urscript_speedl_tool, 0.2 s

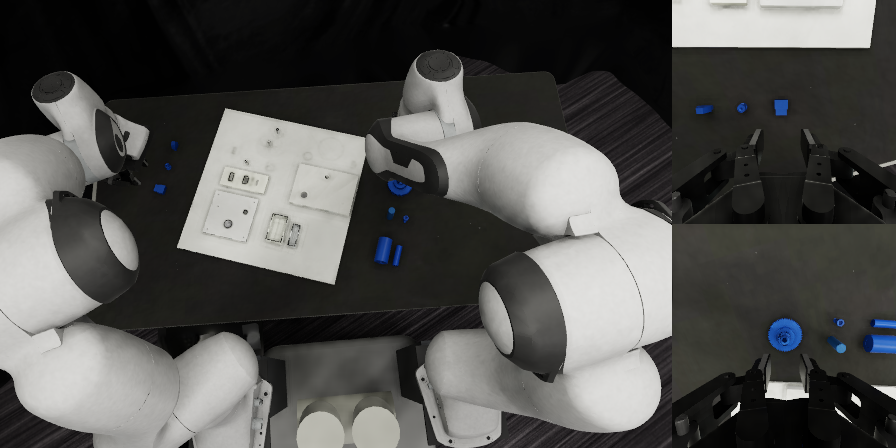R 149 946 445, -1 100 -1, -18 -1 -98, 30. L -456 980 433, 0 100 -1, -23 -1 -97, 38. Camera 1091, -1 95 30, 100 1 0

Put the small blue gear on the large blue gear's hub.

halt
